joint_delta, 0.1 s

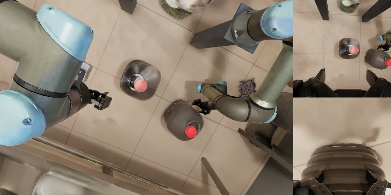R joints -70 26 70 -213 -113 37, -495 -520 119, -52 22 -82, -37 -93 -1, 87. L joints 267 -95 101 -96 -84 -3, -461 170 988, 0 -12 -99, 0 -99 12, 87. Camera -314 85 1531, -18 -14 -97, 43 -90 5

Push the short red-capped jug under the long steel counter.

R496494501495496500501 L500500500500500500501
